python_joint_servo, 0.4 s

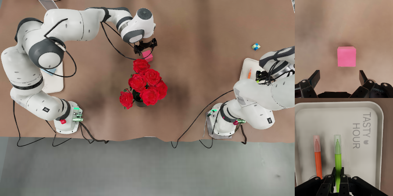R joints -70 0 21 -164 1 164 -30, 236 -796 39, 0 0 -100, -33 -95 0, 13. L joints -31 29 -26 -102 15 128 -86, 389 2 134, 0 -1 -100, 39 -92 0, 89. Camera -158 -11 1122, 23 0 -97, 1 -100 0
right.servo_j([-1.223, -0.003, 0.369, -2.856, 0.019, 2.859, -0.528])
right.gripper.move(0.013)
left.servo_j([-0.538, 0.514, -0.457, -1.784, 0.267, 2.239, -1.504])
left.gripper.move(0.089)

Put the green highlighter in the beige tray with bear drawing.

right.servo_j([-1.234, 0.070, 0.355, -2.836, -0.069, 2.905, -0.464])
right.gripper.move(0.000)
left.servo_j([-0.548, 0.545, -0.452, -1.752, 0.288, 2.231, -1.495])
